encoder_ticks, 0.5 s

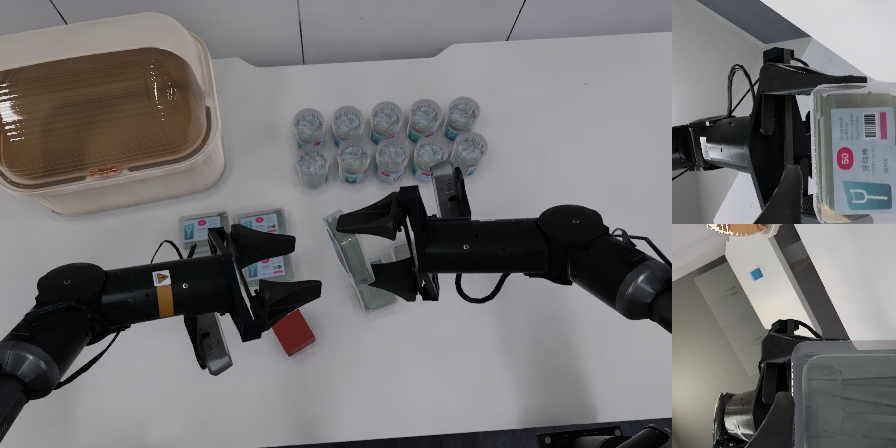R joints 22 88 -45 92 51 -10, 265 -14 263, 16 93 -33, -46 -22 -86, 80. L joints -12 83 -38 91 -61 96, 247 59 268, 16 -93 -32, 81 31 -50, 77. Camera 85 28 845, 34 -3 -94, -9 -100 0
2303,3047,1530,3090,2631,1935,80,1916,2991,1613,3087,1350,3136,77

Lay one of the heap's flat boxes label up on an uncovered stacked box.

2303,3047,1530,3090,2631,1935,74,1855,3035,1602,3027,1387,3178,79
